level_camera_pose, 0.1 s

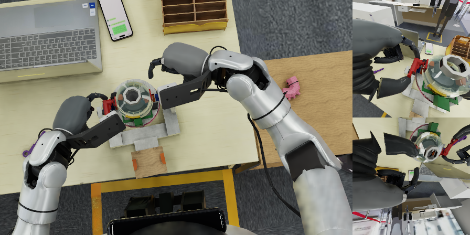R -47 921 273, -67 69 -28, -48 -10 87, 31, tips 68 92 120, 66 123 143, 46 91 76, 21 106 83, 1 113 79. L -176 1000 213, 55 82 15, 21 4 -98, 39, tips 59 -109 99, 61 -160 127, 32 -104 59, 13 -114 66, -8 -116 61. Camera 1233, 0 98 20, 100 0 0
R488730318433569472452490587031t500500500i500500500m500500500r500500500l500500500 L456750303555582515521504402039t500500500i500500500m500500500r500500500l500500500

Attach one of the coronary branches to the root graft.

R488730318433569472452489587034t500500499 L457750303554582517523505403000
